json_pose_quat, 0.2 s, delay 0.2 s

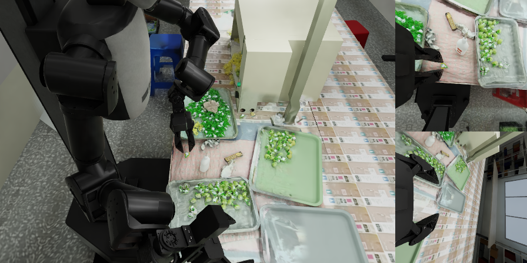R 376 -449 234, 75 30 -58, 36 -93 -1, 92. L 203 -18 35, 11 -26 -96, -99 -12 -9, 21. Camera 263 -695 913, -1 66 -75, 100 2 0
{"right": {"position": [0.376, -0.449, 0.234], "rotation": [0.089, -0.875, -0.162, -0.448], "gripper": 0.092}, "left": {"position": [0.203, -0.018, 0.035], "rotation": [0.059, 0.735, -0.663, 0.130], "gripper": 0.021}}

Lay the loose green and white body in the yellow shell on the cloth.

{"left": {"position": [0.208, -0.002, 0.078], "rotation": [0.047, 0.736, -0.665, 0.118], "gripper": 0.040}}
